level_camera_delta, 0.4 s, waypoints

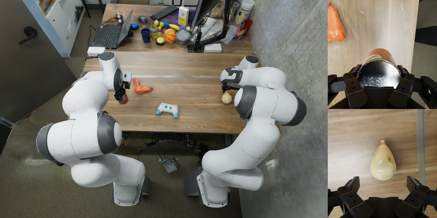R 466 1036 664, -1 100 -1, 99 1 -13, 85. L -256 929 583, 0 100 0, -3 0 -100, 63. Camera 1156, 0 89 46, 100 -1 0

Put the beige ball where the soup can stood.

R502588506500500500499 L500500500500500500460
